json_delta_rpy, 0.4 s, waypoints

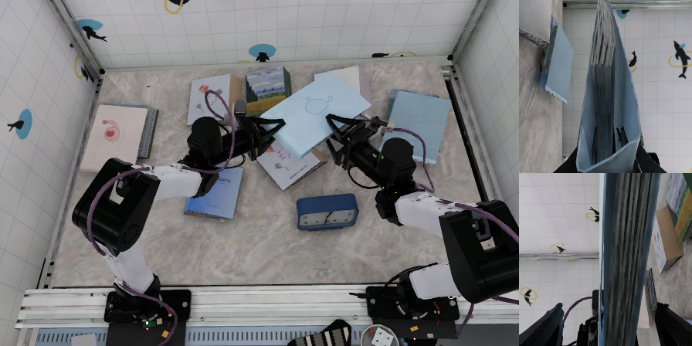R 355 -132 204, 77 63 -2, -2 0 -100, 63. L 365 -14 203, 42 -91 -2, 2 -1 100, 17. Camera -172 -7 943, 49 5 -87, 0 -100 -5

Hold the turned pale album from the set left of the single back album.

{"right": {"position": {"x": 0.2, "y": 0.1, "z": -2.4}, "grip": 0.42}, "left": {"position": {"x": -0.1, "y": 0.1, "z": -0.2}, "grip": 0.00}}
